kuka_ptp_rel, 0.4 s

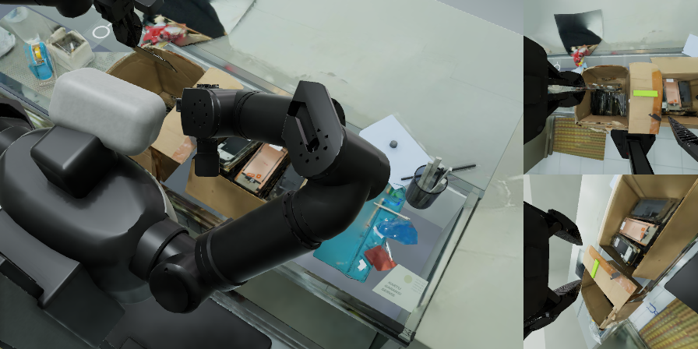R joints 30 -146 -52 -141 23 -3 37, 369 29 305, 50 43 -75, -57 81 8, 83. L joints 48 116 71 -128 16 64 -91, 407 275 328, 9 0 -100, -100 0 -9, 5. Camera -163 -460 1216, 42 27 -87, 54 -84 0

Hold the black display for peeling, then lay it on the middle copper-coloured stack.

R: GRIP(83.3)
L: PTP_REL {A1 1.32, A2 -2.82, A3 -1.42, A4 -1.59, A5 -3.92, A6 -5.97, A7 7.17}
L: GRIP(0.0)
